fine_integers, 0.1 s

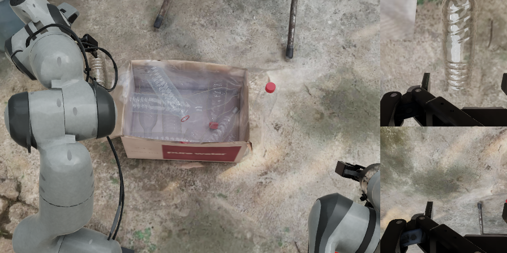R 345 -341 414, 48 0 -88, 2 100 1, 88. L 596 510 152, 10 -27 -96, -35 89 -29, 87. Camera -99 -41 1469, 39 11 -92, 27 -96 0
34510,-34138,41378,303,26442,15,8760,59568,50955,15201,-5695,30072,-4441,8745

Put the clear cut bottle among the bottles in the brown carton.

34510,-34138,41378,303,26442,15,8760,59879,50807,14062,-5697,30026,-4470,8745
